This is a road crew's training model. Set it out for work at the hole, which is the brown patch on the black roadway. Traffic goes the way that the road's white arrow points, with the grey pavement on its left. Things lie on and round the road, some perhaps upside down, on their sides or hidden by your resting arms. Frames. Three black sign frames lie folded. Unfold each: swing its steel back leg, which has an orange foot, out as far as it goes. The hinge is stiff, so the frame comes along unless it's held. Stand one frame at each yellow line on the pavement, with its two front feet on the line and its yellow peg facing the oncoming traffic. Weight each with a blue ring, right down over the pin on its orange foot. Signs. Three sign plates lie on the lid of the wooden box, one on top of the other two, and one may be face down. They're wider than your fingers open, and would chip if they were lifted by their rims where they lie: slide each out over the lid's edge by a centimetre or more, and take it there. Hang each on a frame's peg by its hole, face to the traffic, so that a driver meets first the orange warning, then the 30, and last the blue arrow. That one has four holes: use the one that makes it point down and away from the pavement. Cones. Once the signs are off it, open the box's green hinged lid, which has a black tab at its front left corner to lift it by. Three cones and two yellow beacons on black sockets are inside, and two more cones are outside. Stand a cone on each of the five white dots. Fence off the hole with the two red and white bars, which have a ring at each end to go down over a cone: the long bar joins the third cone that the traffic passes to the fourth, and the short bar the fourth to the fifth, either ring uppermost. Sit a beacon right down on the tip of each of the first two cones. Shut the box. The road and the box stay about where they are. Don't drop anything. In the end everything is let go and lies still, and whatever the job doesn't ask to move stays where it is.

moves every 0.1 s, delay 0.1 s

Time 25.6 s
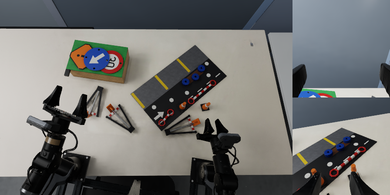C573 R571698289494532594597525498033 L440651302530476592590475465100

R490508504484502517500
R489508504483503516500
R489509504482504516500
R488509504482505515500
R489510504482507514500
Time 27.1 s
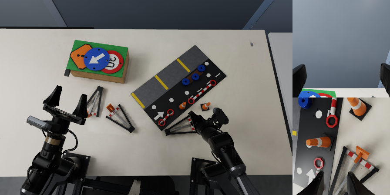C573 R557715291487587548564545437029 L440651302530476592590475465100

R492517497481514498500
R493518497482515496500
R493518496482515494500
R494517495484514493500
R496514495487513493500
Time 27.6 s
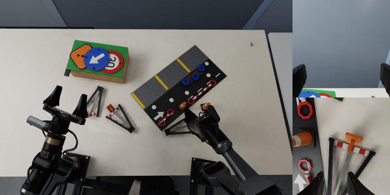C573 R553723290497597525550523416029 L440651302530476592590475465100

R498511495489511493500
R500507497493507495500
R500505498494505495500
R500506498494505494500
R499506498494506493500
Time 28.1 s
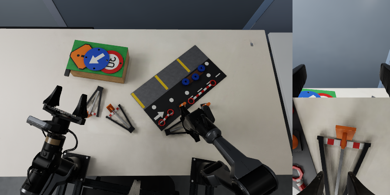C573 R551728288506599513540510409029 L440651302530476592590475465100

R500507497494507493500
R500506497494506494500
R501504498496504495500
R502501499497502496500
R503500499498500497500
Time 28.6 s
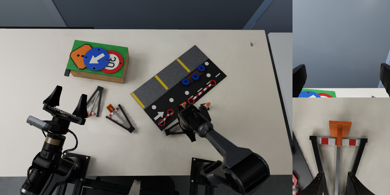C573 R550730287512599506533502405029 L440651302530476592590475465100

R503499500
R503499500
R503499500
R502499500
hold
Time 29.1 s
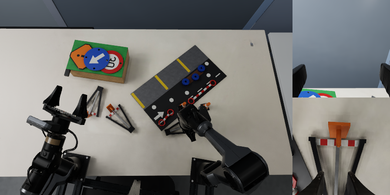C573 R551730287514599505533500405029 L440651302530476592590475465100

hold
hold
hold
R502508500
R503515501501501501500
R503514501
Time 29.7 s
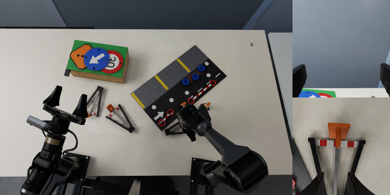C573 R551731287515599504533499406029 L440651302530476592590475465100

R503515500
R504515499
R505516499
R504512500
R504510500
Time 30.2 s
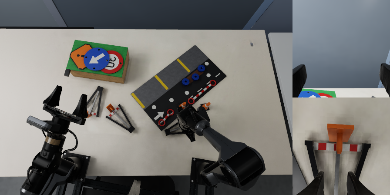C573 R551736288514599505534500406029 L440651302530476592590475465100

R503510500
R504511499
R504512499
R504512499
R504509499
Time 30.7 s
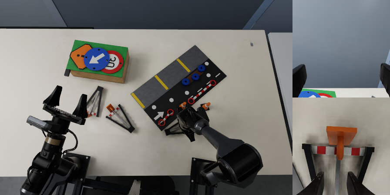C573 R552739288514599505534500406029 L440651302530476592590475465100

R503505499
R503503498
R503503498
R503503498
R503503498
R502502499
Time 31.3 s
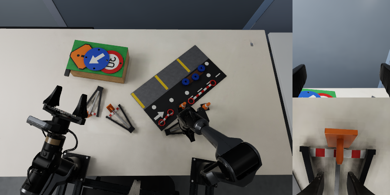C573 R552741288514599505533500406029 L440651302530476592590475465100

hold
hold
hold
hold
R500500500500500499471 L500500500500500500460
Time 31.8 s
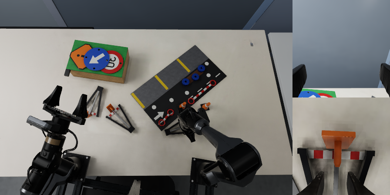C573 R553741288514599505533500405029 L440651302530476592590475465100

R500500500500500500471 L500500500500500500460
R500500500500500500486 L500500500500500500469
R499500499499499500495 L500500500500500500488
R499500499499499500495
R500500499499499500495
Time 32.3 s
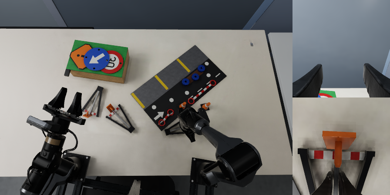C573 R553741288514599505532500405006 L440651302530476592590475465055

hold
hold
R493486499499500502495 L503495503495500506500
R487473499498500505495 L505491505490500512500
R488474500499501504495 L504491504492500511500
R478475501499500509495 L507493501492502511500
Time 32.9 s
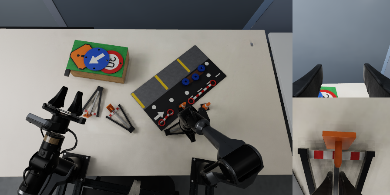C573 R552738287512599503532499405006 L441649302532483593591478465055

R469476500498500513495 L511495499492504512500
R465476500498499514495 L512494498492505512500
R461475500498500517495 L515495496493507512500
R459474499498500518495 L519497493493510513500
R462476499498500517495 L518498492494510512500
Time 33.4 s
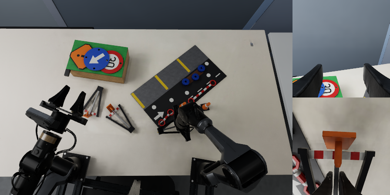C573 R541730287497600499532500405006 L445647301539498592591488461055

R461475499498500518495 L519501491494511512500
R459473498498500519495 L521503489493512511500
R464475499499500517495 L519503490494511509500
R463475499498501519495 L520506489494513510500
R460474498498501521495 L521509487494514511500
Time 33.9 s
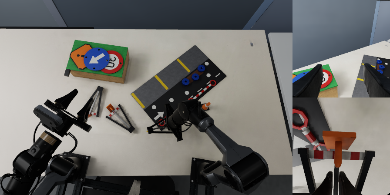C573 R527723285476597494532502405006 L452648297549512586587498450055

R467477499499500517495 L518507489495512509500
R465477499498500519495 L518511489495513509500
R461477499498500521495 L520515488495514511500
R456477498497500525495 L523522486495517513500
R454479498496500526495 L523526485495518513500
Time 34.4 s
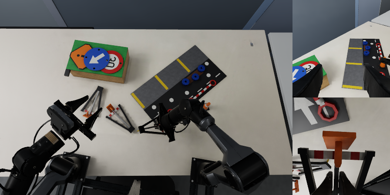C573 R513716283451587489531505405006 L460654292562529573574507434055

R455484499496501526495 L522529484495520512500
R457488498495501526495 L522532484495520512500
R458492501497501526495 L521538483495521511500
R460493504499502525495 L519539484496520510500
R472494505500502518495 L514528487497515507500
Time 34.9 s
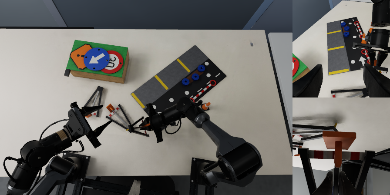C573 R495713281425564483529509405006 L468667285572545552552515416055

R477495506502503514495 L512523490498513504500
R481497506502502512495 L510521491498511503500
R482498505502502512495 L510522491498512502500
R484497504502502511495 L509519491498510502500
R488495502501501508495 L506512494498506501500
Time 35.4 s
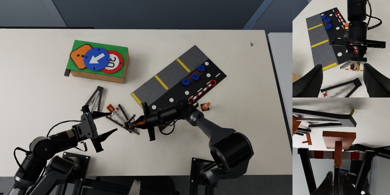C573 R487714284414550487524515404006 L473677281577552538534517408055

R492494500501500505495 L505510495499505500500
R495493498 L505510495499505499500
R496493497 L505510495499506499500
R497493497 L505510495498505499500
R497493498 L505509495498505500500
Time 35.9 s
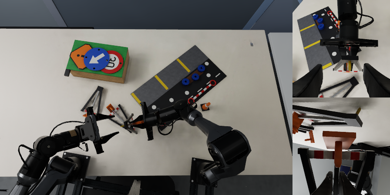C573 R486714285413547488522517404006 L474681279579552533527518405055

R497494498 L505510495498505500500
R498495498 L504508496498504499500
R499496498 L503506496498503499500
R500497499 L502503498
L502502498
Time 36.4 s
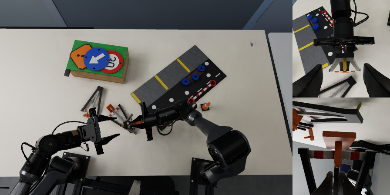C573 R485713284412546487522517404006 L475683278580553529522519404055

L502502499
L502502499
L502501499
hold
hold
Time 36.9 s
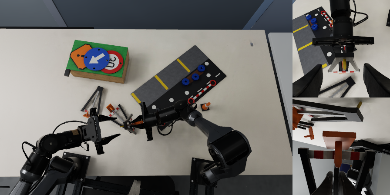C573 R485713284412545487522517404006 L475683278580553528522517404055

hold
L508505501
L514509501500499499500
L513508502
L509505506501497499500
L508504507
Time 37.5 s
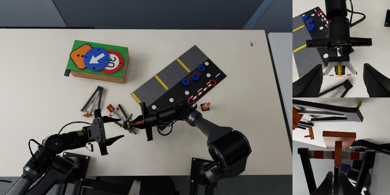C573 R485713284412545487522517404006 L479686277581553526521516404055

L508504506
L508504506
L505502505
L505502505
L506502504
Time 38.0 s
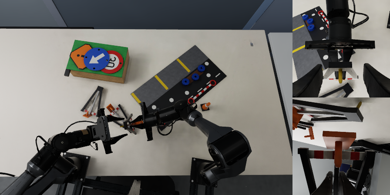C573 R485713284412545487522517404006 L482688278581553527522515404055

L505502504
L505502505
L506503505
L505502504
L503500504
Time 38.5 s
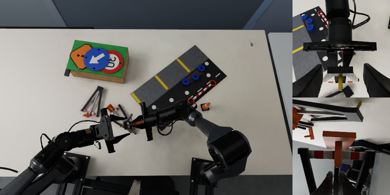C573 R485713284412545487522517404006 L484690279581553527522515404055

L501499503
L501499502
L501499502
L501499502
L500499502
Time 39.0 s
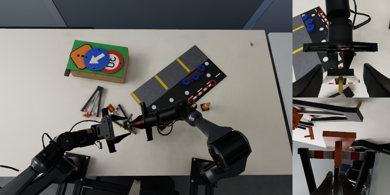C573 R485713284412545487522517404006 L485690280581552527523515404055

hold
hold
L500500500500500500460
L500499500500500500460
L500500500500500500460
